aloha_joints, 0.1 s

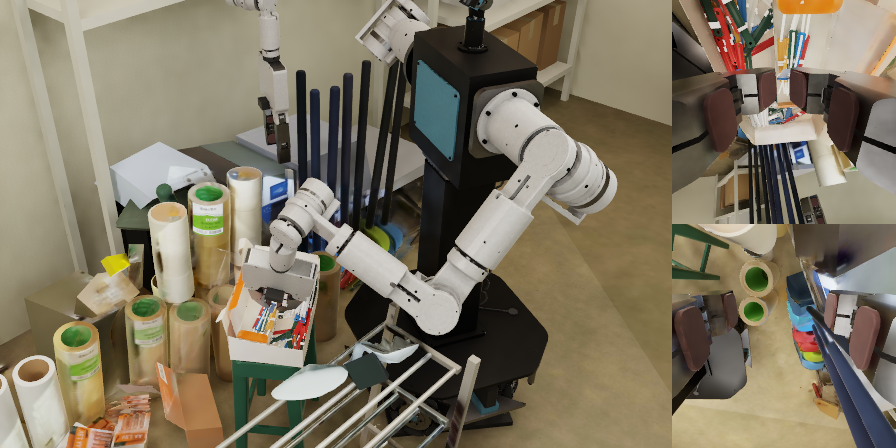R joints 45 47 -45 -97 122 78 38, 352 -445 661, -2 0 -100, -2 -100 0, 101. L joints -130 -85 127 -91 -56 97 -112, 518 80 547, -8 -54 -84, 86 -46 22, 23. Camera 862 1478 1755, -28 -78 -56, -94 34 0
[-2.263, -1.488, 2.213, -1.591, -0.986, 1.694, -1.961, 0.23, 0.791, 0.828, -0.784, -1.698, 2.121, 1.365, 0.657, 1.00]

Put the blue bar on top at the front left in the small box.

[-2.233, -1.515, 2.197, -1.541, -1.000, 1.632, -1.894, 0.22, 0.791, 0.828, -0.784, -1.698, 2.121, 1.365, 0.657, 1.00]
